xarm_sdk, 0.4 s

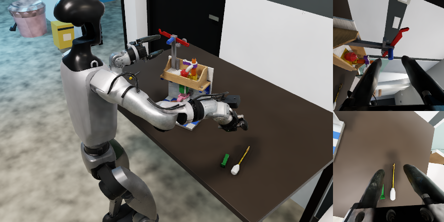R 368 -335 117, 66 6 -75, 50 -78 38, 43. L 303 48 306, 97 -16 16, -12 25 96, 43. Camera -293 -829 783, 47 65 -60, 81 -58 0
right.set_servo_cartesian([368.3, -335.3, 117.4, 153.2, -33.0, 48.0])
right.set_gripper_position(510)
left.set_servo_cartesian([302.5, 48.3, 305.7, 80.4, 12.7, 78.3])
left.set_gripper_position(511)

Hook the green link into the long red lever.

right.set_servo_cartesian([287.9, -356.2, 69.8, 180.1, -27.9, 16.0])
right.set_gripper_position(508)
left.set_servo_cartesian([302.6, 48.2, 305.6, 80.4, 13.0, 78.3])
left.set_gripper_position(519)
